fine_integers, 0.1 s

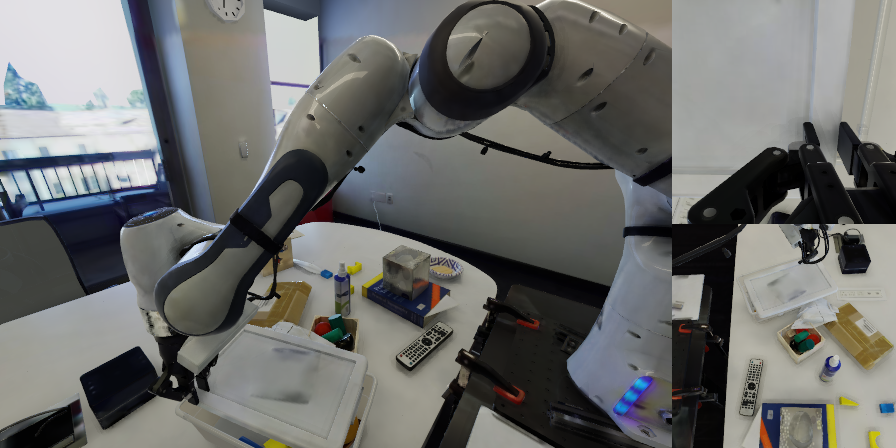R 579 420 132, 1 0 -100, -32 95 0, 21. Camera 148 523 591, 60 -71 -36, -77 -64 -2
57880,42012,13164,-5158,30899,3,2096

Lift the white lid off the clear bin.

57709,41939,13452,-5170,30980,-42,2
